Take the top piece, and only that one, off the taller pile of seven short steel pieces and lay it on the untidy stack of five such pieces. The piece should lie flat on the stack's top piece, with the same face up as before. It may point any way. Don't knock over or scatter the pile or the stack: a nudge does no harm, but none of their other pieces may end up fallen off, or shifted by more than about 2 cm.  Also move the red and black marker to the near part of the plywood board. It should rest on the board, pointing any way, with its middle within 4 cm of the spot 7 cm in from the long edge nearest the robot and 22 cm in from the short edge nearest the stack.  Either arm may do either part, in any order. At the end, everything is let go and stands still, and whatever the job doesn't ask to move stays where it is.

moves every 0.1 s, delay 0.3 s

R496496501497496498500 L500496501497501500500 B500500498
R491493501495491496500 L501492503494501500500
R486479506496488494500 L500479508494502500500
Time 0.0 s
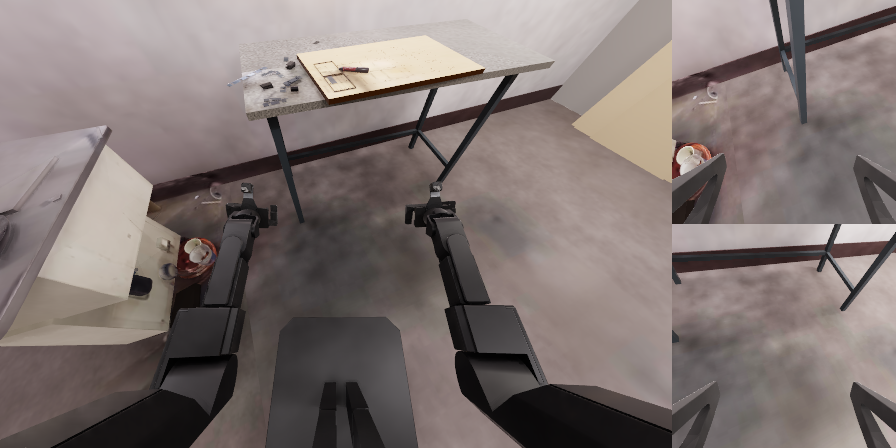C560 R575633348509556582599484500099e582606231 L433633346487556582599514505099e431606229

R481469510496487494500 L500468513495503500500
R473460514497486495500 L499460516496503500500
R471459513497486495500 L501460515494503500500
R470460512496485494500 L501458516494502500500
R471461511495485494500 L502457518495503500500
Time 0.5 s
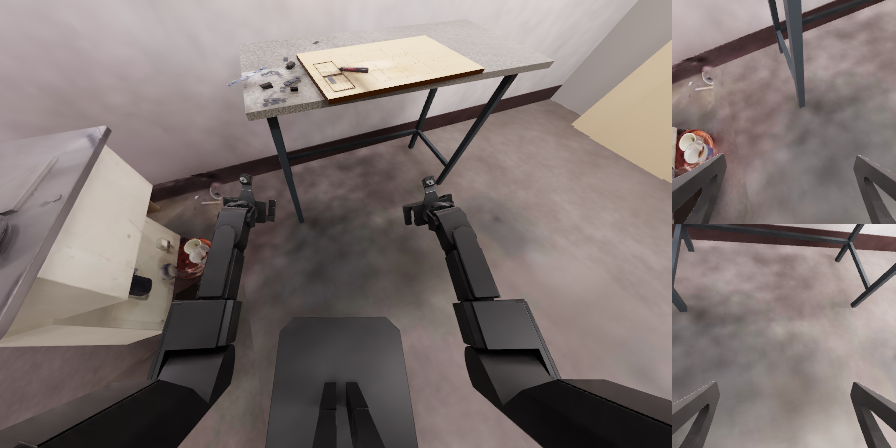C560 R570629347502567574596478518099e586604235 L433629346489568573599514501099e429605234

R471461512495484494500 L502458517494504500500
R471461512495484494500 L501460515493503500500
R472462511495484493500 L500459516493503501500
R471463511495484493500 L502460516492503500500
R471465511494484493500 L501462516492503500500
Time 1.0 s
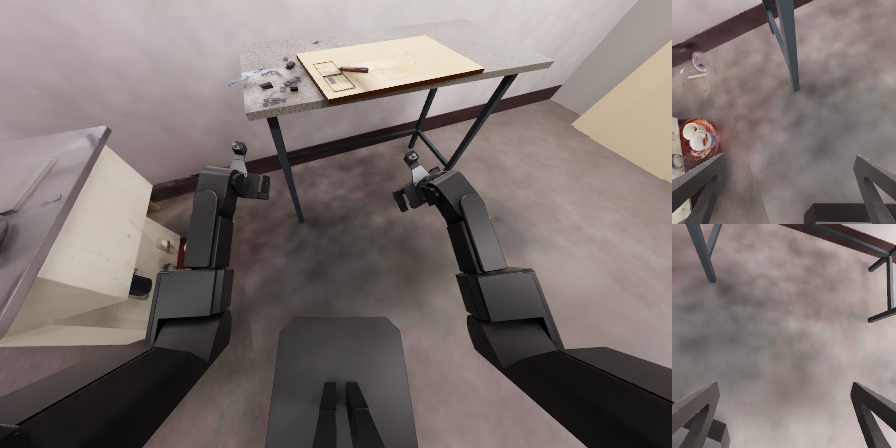C560 R554611350490579561583473548099e589598253 L433610352493580559599512495099e424599250

R471467511493484493500 L500465515491503500500
R470470511492484493500e517455552 L499467514490503500500e412411541
R467472510492484494500e535430559 L477467512489503512500e421398540
R482473511493484487500 L484464514490503508500
R485473512492485487500 L500468514489504504500
